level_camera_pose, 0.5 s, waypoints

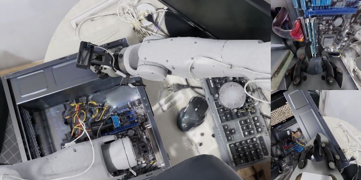R -131 1070 320, -74 66 12, 16 0 99, 0. L -54 1213 59, -1 100 5, 95 0 31, 20. Camera 1277, 0 97 22, 100 0 0
R467767330426566512516500599000 L486803265499600505595500531020

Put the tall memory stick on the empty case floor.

R468769330427567512516500599000 L485804265498600505595500531000
